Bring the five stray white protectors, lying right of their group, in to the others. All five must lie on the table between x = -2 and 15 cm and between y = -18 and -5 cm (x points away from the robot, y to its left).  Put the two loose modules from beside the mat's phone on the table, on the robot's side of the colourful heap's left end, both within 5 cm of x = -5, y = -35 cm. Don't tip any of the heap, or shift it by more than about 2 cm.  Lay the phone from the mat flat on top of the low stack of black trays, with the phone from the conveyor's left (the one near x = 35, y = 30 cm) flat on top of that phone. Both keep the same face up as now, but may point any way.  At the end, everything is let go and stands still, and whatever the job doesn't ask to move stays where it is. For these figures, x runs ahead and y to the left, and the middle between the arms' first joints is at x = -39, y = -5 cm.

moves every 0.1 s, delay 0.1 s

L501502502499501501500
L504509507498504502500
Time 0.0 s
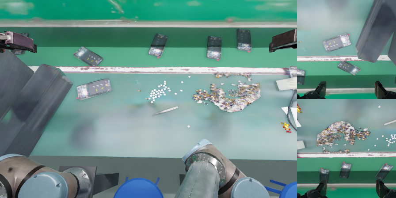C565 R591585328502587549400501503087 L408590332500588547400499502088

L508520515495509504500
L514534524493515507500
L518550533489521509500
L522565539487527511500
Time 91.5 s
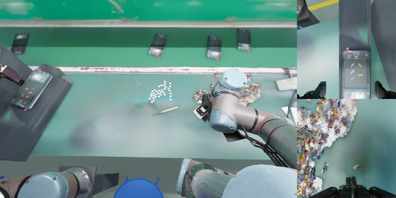C565 R566688317500600499512500401004 L375627326500600500405499532088

R502501496
R501501498
hold
hold
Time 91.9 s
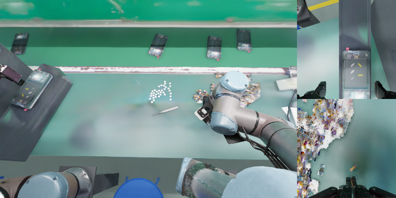C565 R567689316500600499512499401004 L375627326500600500405499532088

hold
hold
R500499500500500500514
R500499500500500500512
R500499500500500500512
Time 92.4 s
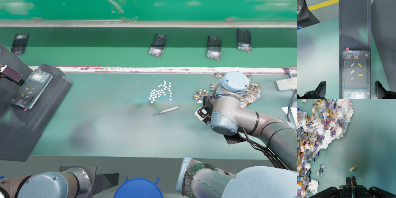C565 R567689316500600499512500401004 L375627326500600500405499532088

R500499500500500500512
R500485500
R500470501
R500448493500500500540
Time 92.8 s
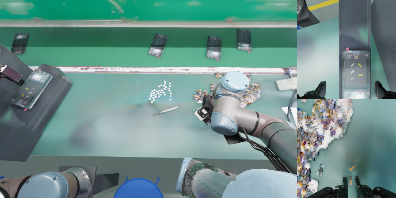C565 R567688316500600499512499401016 L375627326500600500405499532088

R500432486500500500540
R500419478500500500540
R500413473500500500540
R499432477500500500540
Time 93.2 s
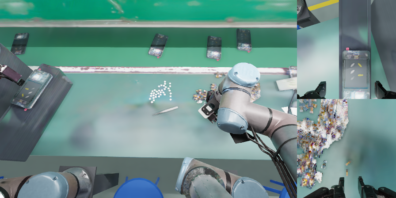C565 R567673313500600499512499401035 L375627326500600500405499532088

R499452483501500500540
R499473490501500500532
R500486495500500500532
R500494498500500500523
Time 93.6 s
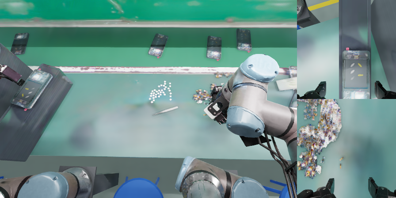C565 R567660309500600500512500401071 L375627326500600500405499532088

R500497500500500500510
hold
hold
hold
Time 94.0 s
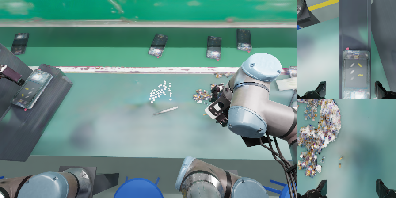C565 R567659308500600500512500401087 L375627326500600500405499532088

hold
hold
hold
hold
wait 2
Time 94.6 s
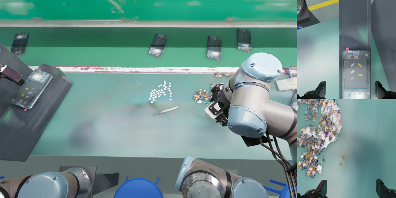C565 R567659309500600500512500401087 L375627326500600500405499532088

hold
hold
hold
hold
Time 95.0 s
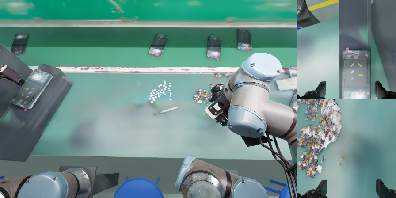C565 R567659309500600500512500401087 L375627326500600500405499532088

hold
hold
hold
hold
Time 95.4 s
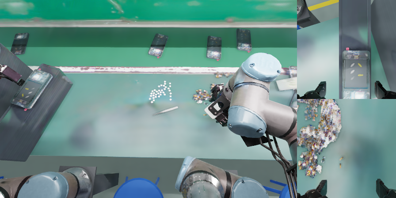C565 R567659309500600500512500401087 L375627326500600500405499532088

done
